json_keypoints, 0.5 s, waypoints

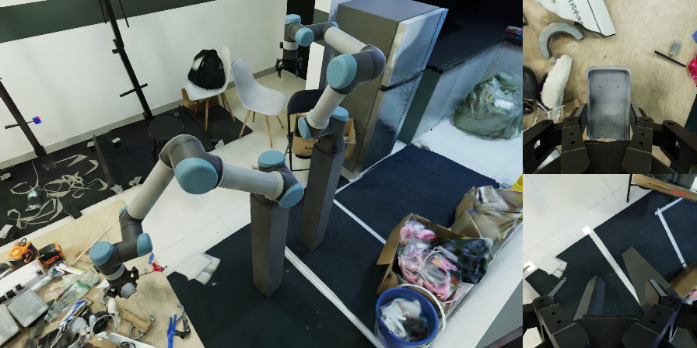R 332 -244 516, 0 1 -100, -65 -76 -1, 85. L 134 956 87, 0 0 -100, 3 -100 0, 46. Camera -627 962 1265, 50 -51 -70, -72 -69 0
{"right": {"points": [332.5, -246.1, 636.2, 366.7, -204.6, 516.8, 298.3, -284.1, 515.7]}, "left": {"points": [135.1, 956.8, 206.7, 135.4, 923.2, 86.8, 133.6, 989.6, 86.6]}}

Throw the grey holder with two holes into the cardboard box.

{"right": {"points": [341.5, -238.7, 617.2, 364.3, -207.1, 500.1, 327.4, -251.5, 495.2]}, "left": {"points": [176.6, 891.5, 231.1, 175.5, 876.7, 111.3, 175.9, 902.8, 110.9]}}
